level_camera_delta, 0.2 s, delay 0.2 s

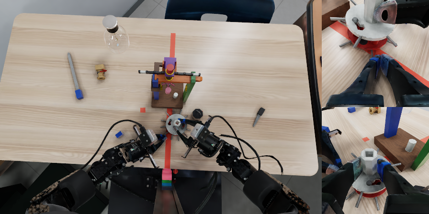R 57 709 97, -79 25 56, 58 1 82, 22. L 16 748 52, 81 44 38, 49 -17 -86, 0. Camera 762, 0 98 22, 100 0 0

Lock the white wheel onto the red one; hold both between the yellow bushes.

R500499498501499501478 L497501498499500502500
